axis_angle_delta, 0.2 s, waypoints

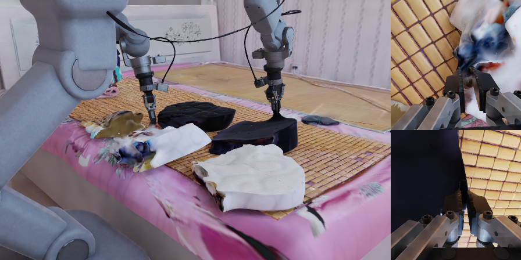R 659 -193 99, 19 -1 -98, 97 17 19, 10. L 302 92 70, 2 -21 -98, -45 -87 18, 10. Camera -481 -1021 497, 63 71 -32, 75 -66 0

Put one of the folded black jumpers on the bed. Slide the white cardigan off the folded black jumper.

right position: 3.0 -2.7 -1.0; rotation: 0.15 -0.52 -0.84 8.3; gripper: 0.0
left position: 0.0 0.1 0.0; rotation: 0.50 -0.67 0.55 0.2; gripper: 0.0
